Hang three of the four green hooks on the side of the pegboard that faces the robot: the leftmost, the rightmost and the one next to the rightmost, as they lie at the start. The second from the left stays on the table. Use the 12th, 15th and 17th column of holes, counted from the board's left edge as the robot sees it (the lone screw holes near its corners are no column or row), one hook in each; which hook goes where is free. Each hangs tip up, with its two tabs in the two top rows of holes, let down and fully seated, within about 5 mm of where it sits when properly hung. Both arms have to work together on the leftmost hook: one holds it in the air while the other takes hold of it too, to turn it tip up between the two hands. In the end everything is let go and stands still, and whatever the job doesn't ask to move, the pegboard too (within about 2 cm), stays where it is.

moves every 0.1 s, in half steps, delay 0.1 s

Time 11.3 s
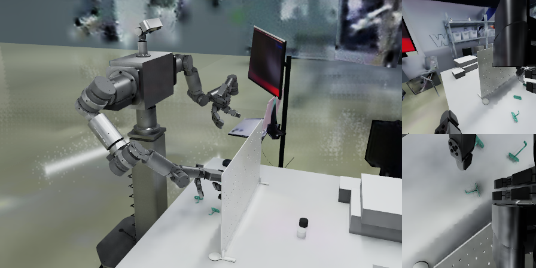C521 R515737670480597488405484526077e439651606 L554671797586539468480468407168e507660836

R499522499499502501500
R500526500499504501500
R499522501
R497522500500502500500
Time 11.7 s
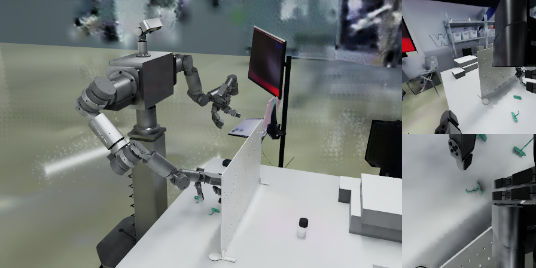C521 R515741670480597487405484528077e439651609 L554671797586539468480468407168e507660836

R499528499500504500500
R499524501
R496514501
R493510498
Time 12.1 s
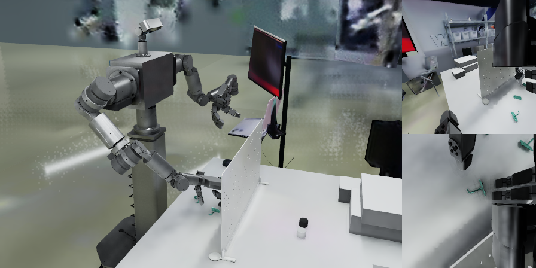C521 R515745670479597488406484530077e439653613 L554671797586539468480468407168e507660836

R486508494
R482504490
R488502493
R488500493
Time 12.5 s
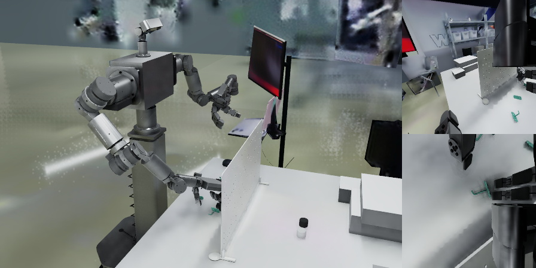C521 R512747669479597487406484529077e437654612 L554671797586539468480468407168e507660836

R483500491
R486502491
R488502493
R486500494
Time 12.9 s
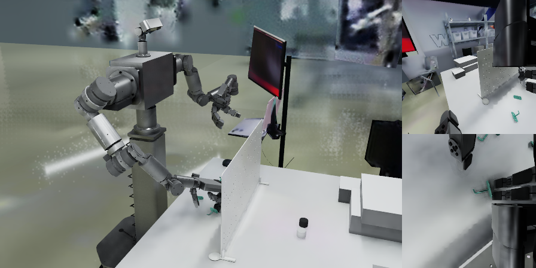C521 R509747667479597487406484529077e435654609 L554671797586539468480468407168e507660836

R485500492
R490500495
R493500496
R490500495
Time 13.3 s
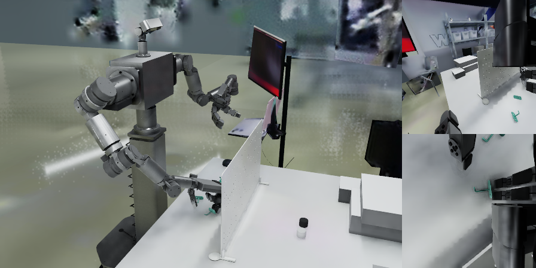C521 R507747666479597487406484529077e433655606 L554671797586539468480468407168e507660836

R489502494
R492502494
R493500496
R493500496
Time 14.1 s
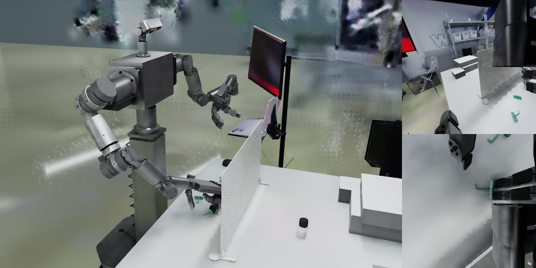C521 R504747664479597487406484529077e431655604 L554671797586539468480468407168e507660836

R496500498
R496502498
R496502498
R494500497
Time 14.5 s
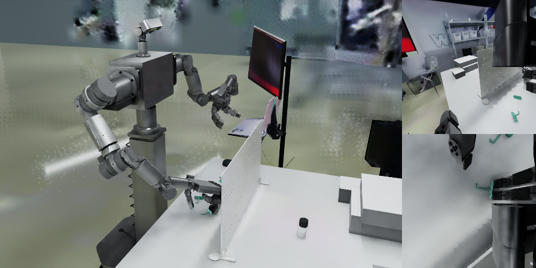C521 R503747664479597487406483529077e430655603 L554671797586539468480468407168e507660836

R496500498
R501496501
R506492503
R503494503
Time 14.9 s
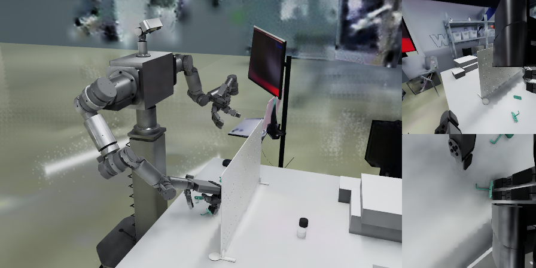C521 R503746664479597488406483529077e430655602 L554671797586539468480468407168e507660836

hold
hold
hold
R501494501492492494492
R504490502483482488492
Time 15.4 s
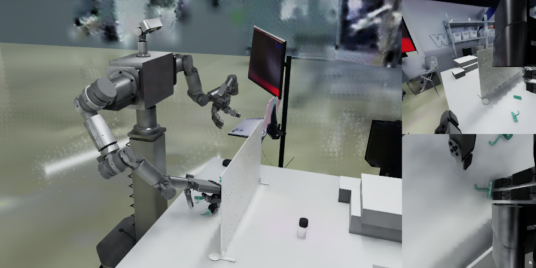C521 R503746664481597484405486527074e430655602 L554671797586539468480468407168e507660836

R506488503481478485489
R507488502481476485492
R506492503482476487490
R510492502481478485492
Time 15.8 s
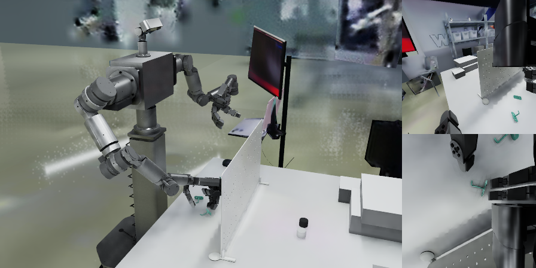C521 R504743664495595469401499512059e433653601 L554671797586539468480468407168e507660836

R511494503481478485490
R511496503481478485492
R513498505481476485490
R514498506482478487492
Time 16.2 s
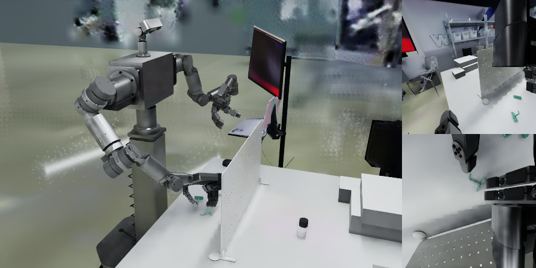C521 R507743665512589456401511494045e436651602 L554671797586539468480468407168e507660836

R511498503489488491500
R508500503492490494500
R510502502488486493500
R511500503486484491500
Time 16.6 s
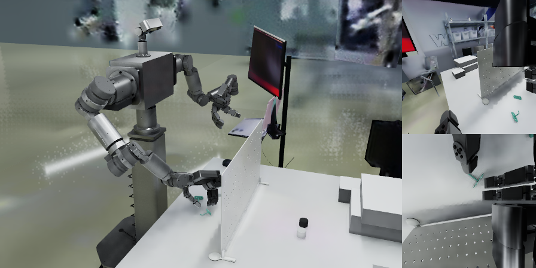C521 R509743665523583450403516482043e439650604 L554671797586539468480468407168e507660836

R507500502492490494500
R507500502496494496500
R508502503495492494500
R508502503492492494500
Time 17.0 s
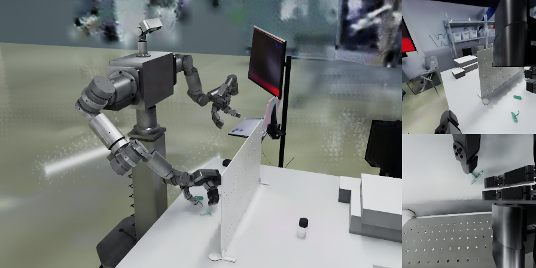C521 R511743666530579447405519475043e441649606 L554671797586539468480468407168e507660836

R507502502493492496500
R506502503493492496500
R506502500493494496500
R506500503497496497500
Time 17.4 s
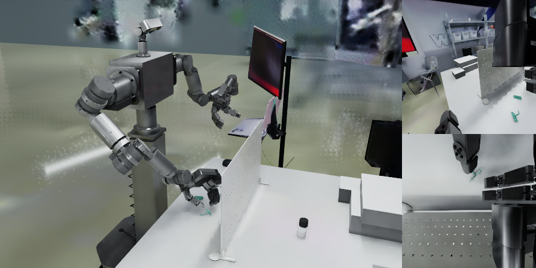C521 R512743666535576445407520469043e443648607 L554671797586539468480468407168e507660836

R504500502497496497500
R504502502497494497500
R504502502497494497500
R506502500494496497500
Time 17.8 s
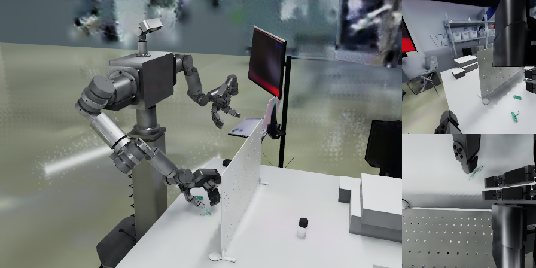C521 R513744666538574444409522466043e444648609 L554671797586539468480468407168e507660836

R504502502494496497500
R504502502497496497500
R504502502497496497500
R504500502496496498500
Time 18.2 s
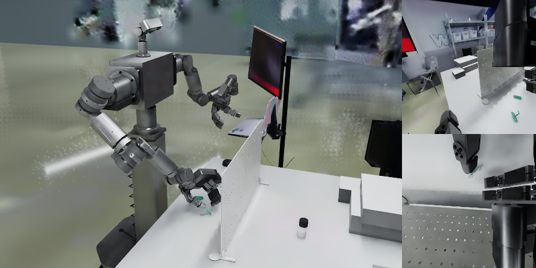C521 R514744666542571443410523462043e445648610 L554671797586539468480468407168e507660836

R504500502496496498500
R504502502497496497500
hold
hold
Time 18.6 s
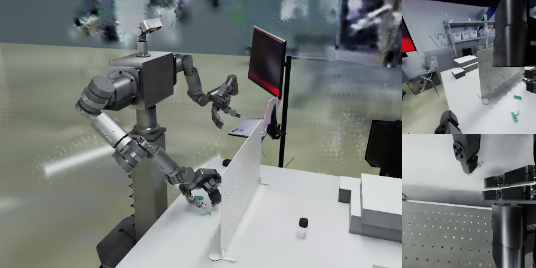C521 R515744667544569443412523459043e445647611 L554671797586539468480468407168e507660836

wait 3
R499502501
R497504503
R499504501
R497504503
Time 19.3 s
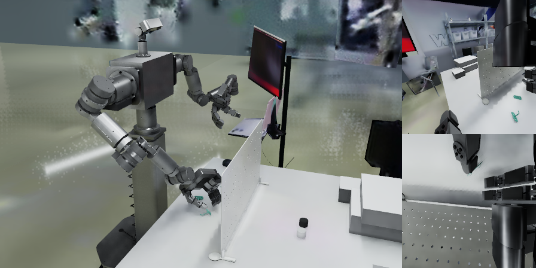C521 R515744667545569443412523459043e445648612 L554671797586539468480468407168e507660836

R497504503
R497504503
R497504503
R497504503
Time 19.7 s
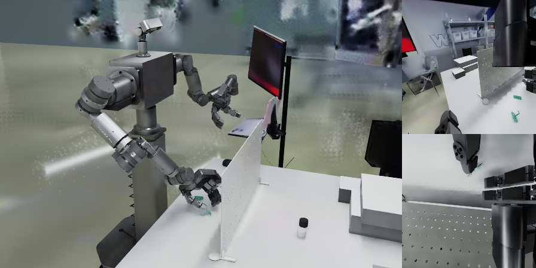C521 R514745667545569443412523459043e445648613 L554671797586539468480468407168e507660836

R496504501
R497504500
R499506501
R499506501
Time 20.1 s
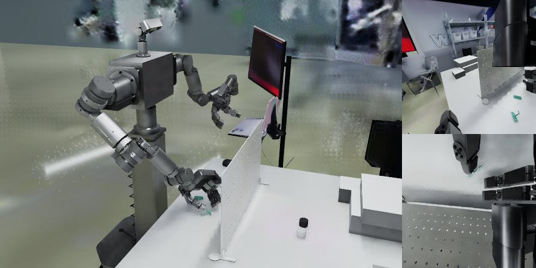C521 R514746667545569443412523459043e444649613 L554671797586539468480468407168e507660836

R499504501
R499504501
R499504501
R499506501
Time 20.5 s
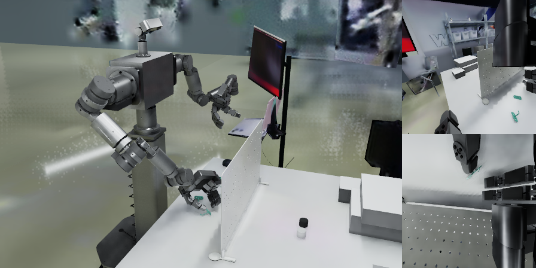C521 R514747668545569443412523459043e444649615 L554671797586539468480468407168e507660836

R499506501
R499504501499498501500
R499504501
R499506501
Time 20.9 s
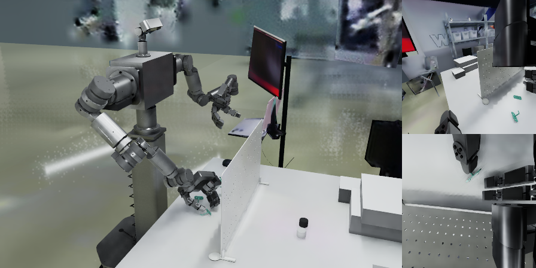C521 R513748668544569443412522458043e444650616 L554671797586539468480468407168e507660836

R500506500
R499506501
R499504501
R499504501
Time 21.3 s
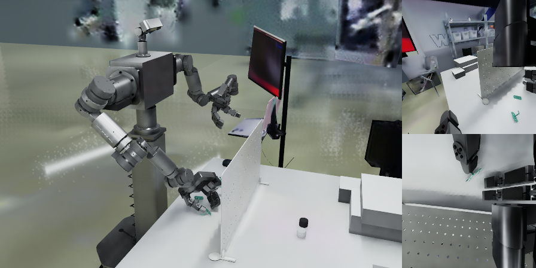C521 R513749668545569443412522458043e444650617 L554671797586539468480468407168e507660836

R500504500
R500504500
R500504500
R499506501
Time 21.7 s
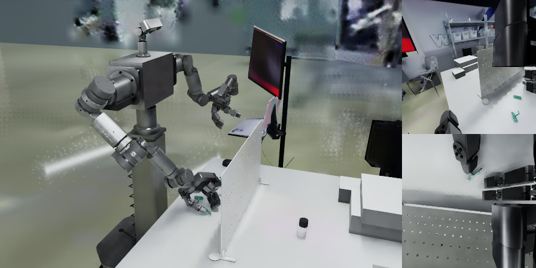C521 R514750668545569443412522458043e444650619 L554671797586539468480468407168e507660836

R499506501
R499504501
R500504500
R500500500
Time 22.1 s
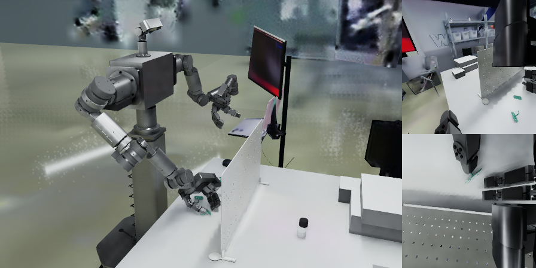C521 R514750668545569443412523458042e443651620 L554671797586539468480468407168e507660836

R500500500
hold
hold
hold
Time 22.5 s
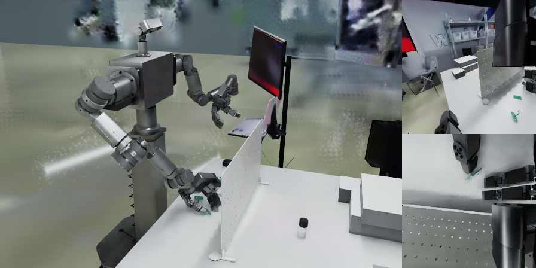C521 R514750668545569443412523458042e443651620 L554671797586539468480468407168e507660836

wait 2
R497500500500500500490
R497500500500500500490
R494502500
R494502500
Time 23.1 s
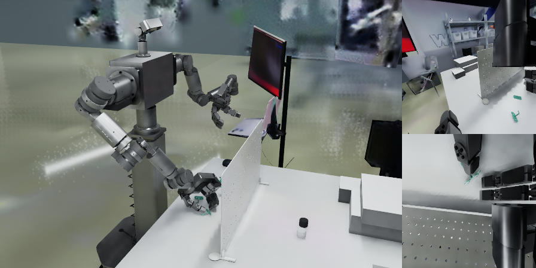C521 R513751668545569443412522458033e443651620 L554671797586539468480468407168e507660836

R494500500
R497502500500500500491
R500504500500500500491
hold
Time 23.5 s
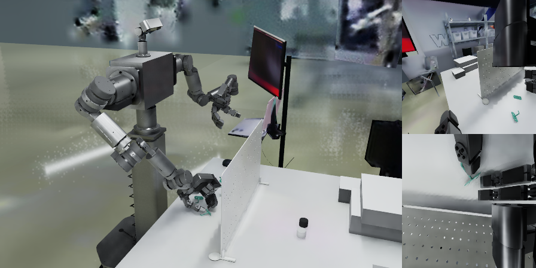C521 R513751667545568442412522458025e443651620 L554671797586539468480468407168e507660836

R500502503500500500490
R499506501500500500490
R499504501
hold
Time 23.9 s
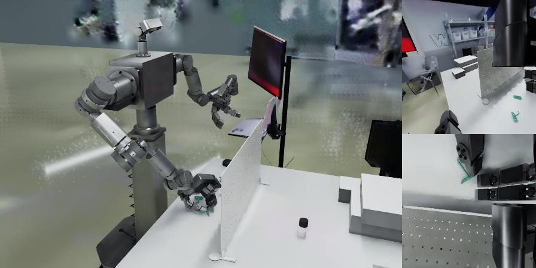C521 R513752668545569443412523458016e442652621 L554671797586539468480468407168e507660836

hold
R499500499500500500493
R499500499500500500493
hold
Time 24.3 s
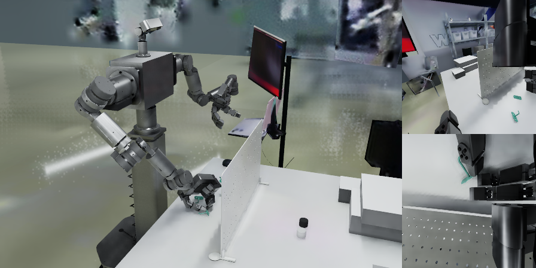C521 R512752668545569443412523458007e442652621 L554671797586539468480468407168e507660836

hold
hold
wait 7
R497488497507512499500
R495474494513522499500
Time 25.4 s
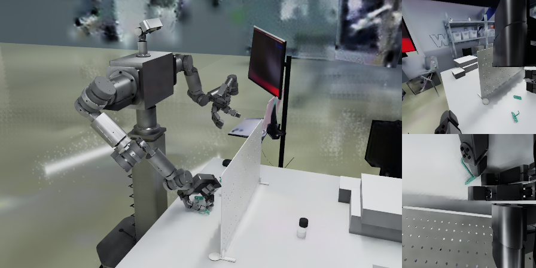C521 R512751668544569442411524461007e441653619 L554671797586539468480468407168e507660836

R490478490517530501500
R489486488518532499500
R486492488518532499500
R486492488518532499500
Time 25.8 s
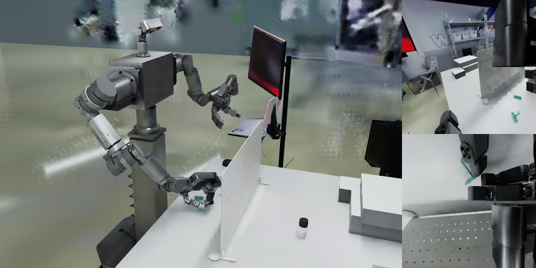C521 R510747666532576443405528485007e433656613 L554671797586539468480468407168e507660836

R482492487518532499500
R481492485518532499500
R481494485518534499500
R479494484518534499500
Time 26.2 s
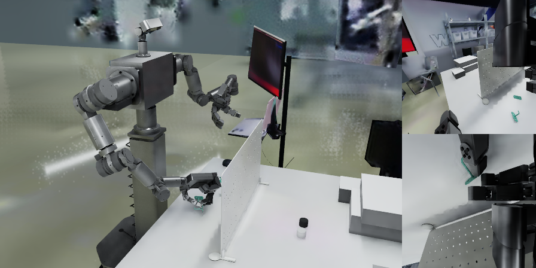C521 R507745662519583448405530512007e423661613 L554671797586539468480468407168e507660836

R478496482518532499500
R479496481518530499500
R488500490511518500500
R488500490508518500500
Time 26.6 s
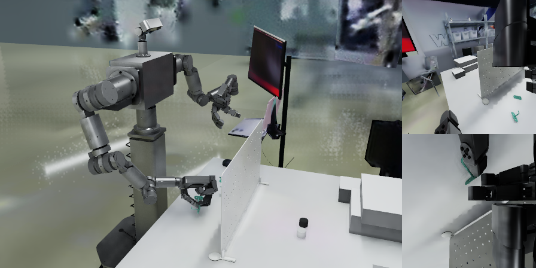C521 R503744659510589455410528534007e415664616 L554671797586539468480468407168e507660836

R482496484513526499500
R485498490511518500500
R486500488511518500500
R484498482514526498500
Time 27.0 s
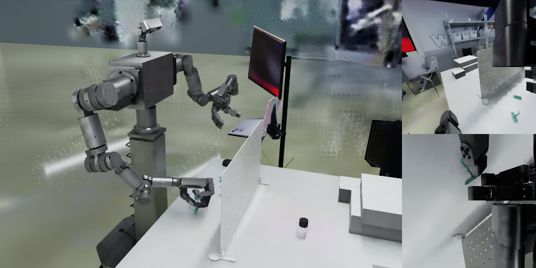C521 R501743656505592461417525550007e411665618 L554671797586539468480468407168e507660836

R483500488510518499500
R483500488511518500500
R482500481516526499500
R485500487510520499500
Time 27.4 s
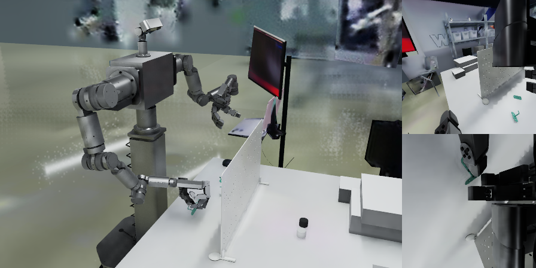C521 R497743652500595470428521566007e407666621 L554671797586539468480468407168e507660836

R486500488510518499500
R484500482513524499500
R485502487510520499500
R483502488511520500500
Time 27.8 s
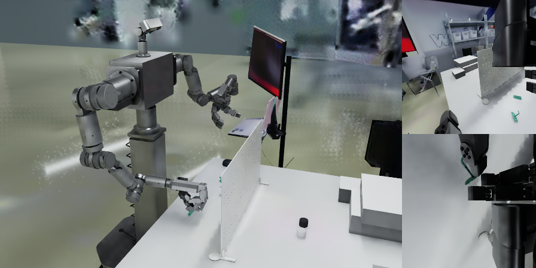C521 R494743650497597478438516577007e404667625 L554671797586539468480468407168e507660836

R481500482514524500500
R486500485510520499500
R485502487511520498500
R482502484516524499500
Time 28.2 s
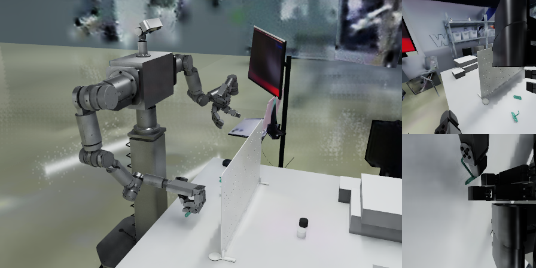C521 R492743647495599486450510586007e402667627 L554671797586539468480468407168e507660836

R485504487511518500500
R485504487510520499500
R484502482513526499500
R486502488511520500500
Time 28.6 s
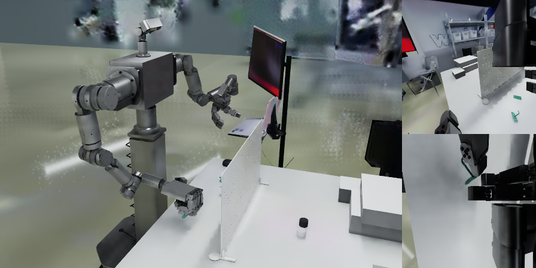C521 R488743642494600497468501595007e400666631 L554671797586539468480468407168e507660836

R486502488513520499500
R484504482514526498500
R488504487510518499500
R488504490510518499500
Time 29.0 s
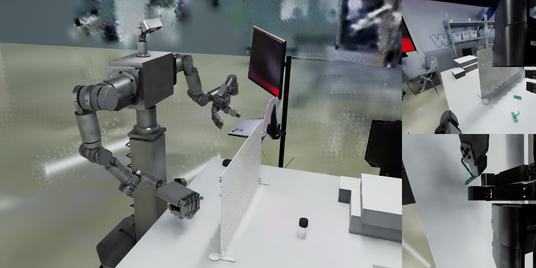C521 R485744639496600507482493598007e399666634 L554671797586539468480468407168e507660836

R485504484514526498500
R488504490510518499500
R489504491510518499500
R489504488513524499500
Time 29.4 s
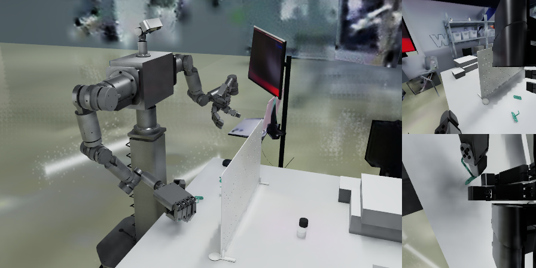C521 R483744637499599515495485599007e398666636 L554671797586539468480468407168e507660836

R490504490511520500500
R492504491511518500500
R489504491510520499500
R490504490510520499500
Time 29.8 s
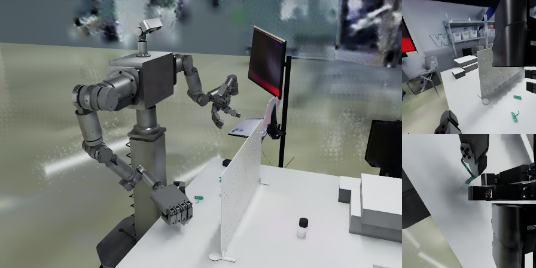C521 R481745635502597523511477597007e399665639 L554671797586539468480468407168e507660836

R495504494507512499500
R496504496507512499500
R493504496510516499500e510500499
R495504494510518499500e511500498
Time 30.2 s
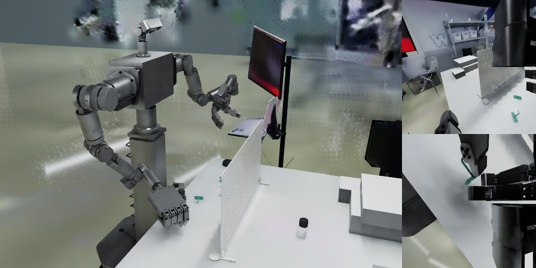C521 R478747633506595531525469592007e399665641 L554671797586539468480468407168e507660836

R499502496507512499500
R497502494507512499500
R496504496507514499500
R496504496507514499500
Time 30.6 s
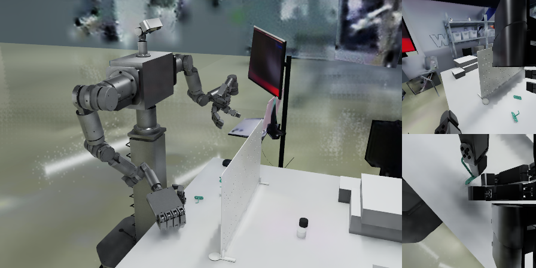C521 R477747632510593535532464587007e401665641 L554671797586539468480468407168e507660836

R497504497507514499500
R497504497506512500500
R499502499504508502500
R499502499503506500500
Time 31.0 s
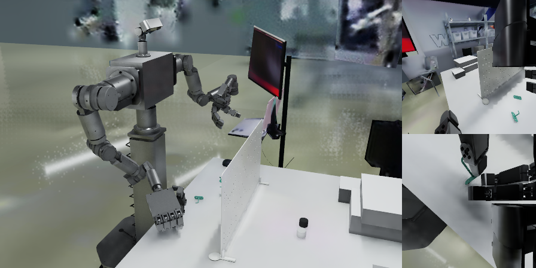C521 R477748632513592538540460583007e402665642 L554671797586539468480468407168e507660836

R499504499504506499500e507502490
R499504499504506499500e509502489
R500504497
R499504499503504500500
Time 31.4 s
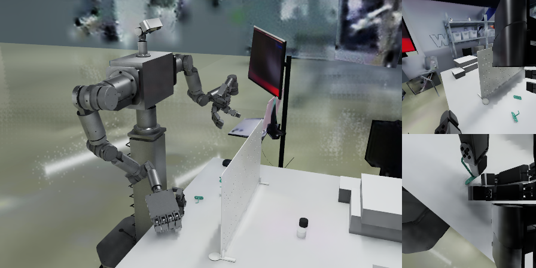C521 R476749631516591539543458580007e403665642 L554671797586539468480468407168e507660836

R499504499503506500500
R499504499503506500500
R499504499503506500500
R499504499503506500500
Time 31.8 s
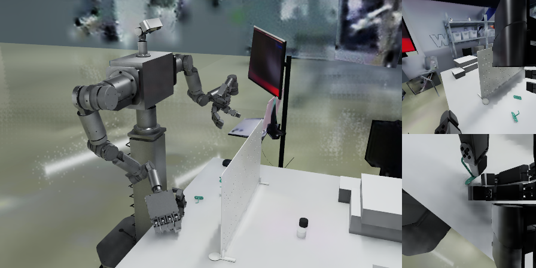C521 R476750631517590540546456577007e404664642 L554671797586539468480468407168e507660836

hold
hold
Re505502490
Re505502490
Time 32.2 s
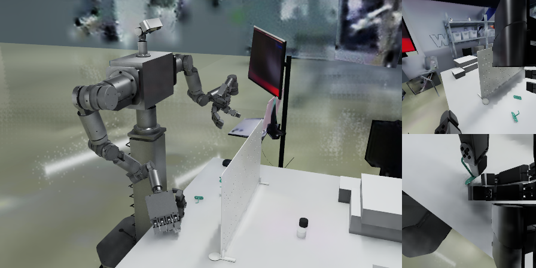C521 R476750631518589541548456576007e405664642 L554671797586539468480468407168e507660836

hold
hold
hold
hold
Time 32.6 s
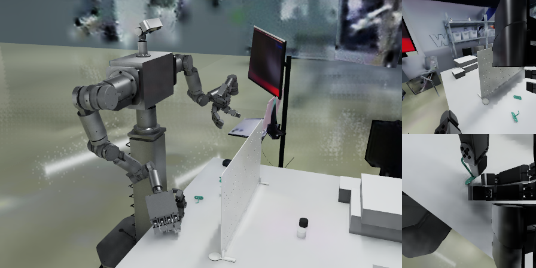C521 R476750631518590541548456576007e405664641 L554671797586539468480468407168e507660836

hold
R500502500
R500504497
R499504499
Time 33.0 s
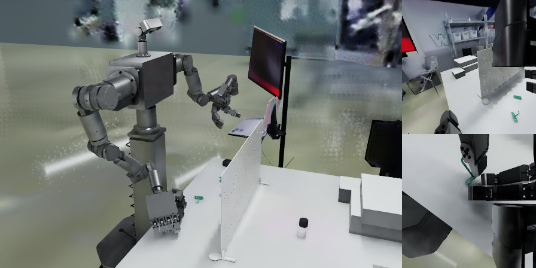C521 R476750631518589541548456576007e405664641 L554671797586539468480468407168e507660836

R500506500
R500506500
R499504499
R500504500
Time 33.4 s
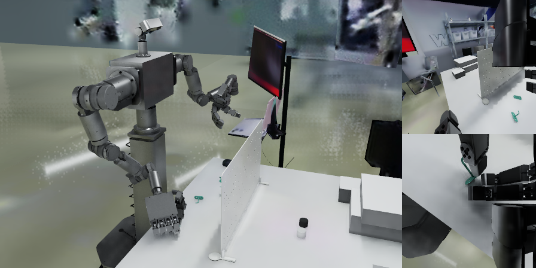C521 R475751630518590541548456576007e406664642 L554671797586539468480468407168e507660836

R500504500
R500504500
R500500500
R500500500
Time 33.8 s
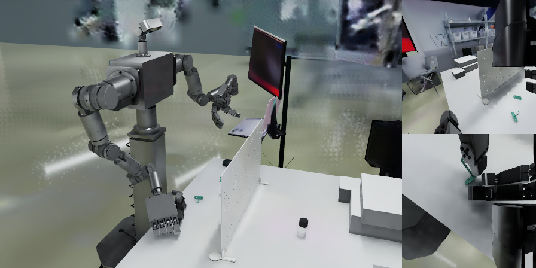C521 R476752630518589541548456576007e406664642 L554671797586539468480468407168e507660836

hold
hold
hold
hold
